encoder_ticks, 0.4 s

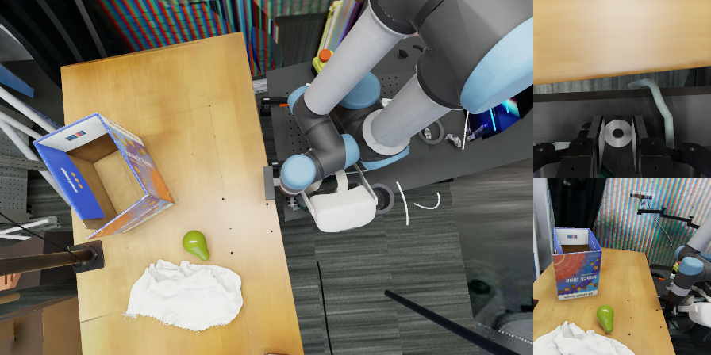R joints -158 -89 159 -161 -90 22, 175 214 -64, 1 0 -100, 0 -100 0, 19. Camera 254 340 899, -1 -17 -98, -100 8 0
247,1033,3861,220,1022,2297,19

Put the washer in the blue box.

243,788,3785,543,1023,2292,0
